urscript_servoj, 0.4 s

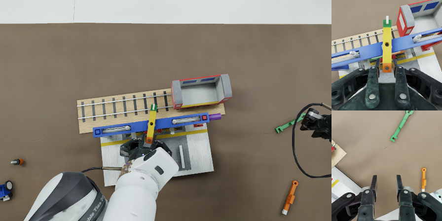R joints 88 -44 -66 -115 -39 92 67, 495 -384 260, 0 0 -100, -55 -83 0, 31. L joints -10 -12 -33 -133 18 148 -48, 473 54 201, 50 -7 -86, -12 -99 1, 29. Camera 454 15 873, 15 -1 -99, 0 -100 1
servoj([1.5433, -0.7706, -1.1482, -2.0060, -0.6727, 1.6086, 1.1695]) # right
rq_move(165) # right
servoj([-0.1807, -0.2021, -0.5832, -2.3144, 0.3125, 2.5823, -0.8341]) # left
rq_move(170) # left

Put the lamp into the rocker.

rq_move(166) # right
servoj([-0.1823, -0.2135, -0.5832, -2.3219, 0.3075, 2.5823, -0.8296]) # left
rq_move(169) # left
